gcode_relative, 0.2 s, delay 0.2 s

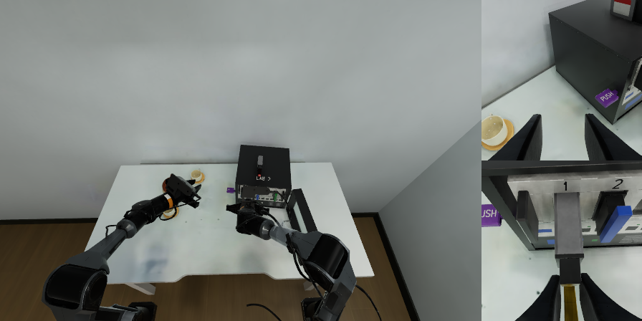R 371 -83 146, 64 -9 -76, -13 -99 0, 14. L 418 126 234, 71 -58 -39, -65 -76 -5, 29. Camera -51 -34 945, 64 -2 -77, -3 -100 1

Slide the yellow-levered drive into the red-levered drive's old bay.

T1 G91 G1 X0.1 Y-0.2 Z0.0 A0.0 B0.0 C0.0 S0.0
T2 G91 G1 X0.0 Y0.0 Z0.0 A0.0 B0.0 C0.0 S30.2
